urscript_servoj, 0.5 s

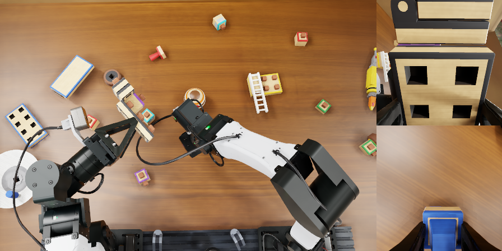R joints 43 107 62 -28 5 11, 279 6 22, 25 13 -96, 53 -85 2, 31. L joints 11 33 18 17 57 -77, 236 144 281, 67 -74 2, -20 -15 97, 63. Camera 33 30 903, 31 0 -95, -2 -100 0
servoj([0.7577, 1.8733, 1.0768, -0.4936, 0.0852, 0.1841]) # right
rq_move(173) # right
servoj([0.1886, 0.5833, 0.3207, 0.2943, 0.9937, -1.3478]) # left
rq_move(88) # left

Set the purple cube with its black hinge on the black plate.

servoj([0.7595, 1.8645, 1.0838, -0.5033, 0.0850, 0.1881]) # right
rq_move(143) # right
rq_move(115) # left
